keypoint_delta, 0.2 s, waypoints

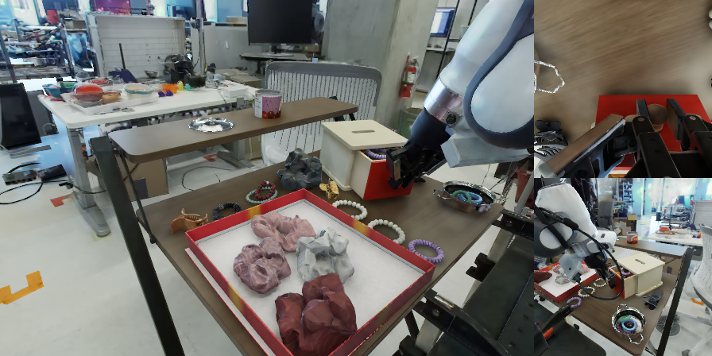R 277 278 543, -11 93 34, -95 0 -31, 23. Camera 336, 2 46 89, 100 -4 0

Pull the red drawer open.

R513497463480502487524502501
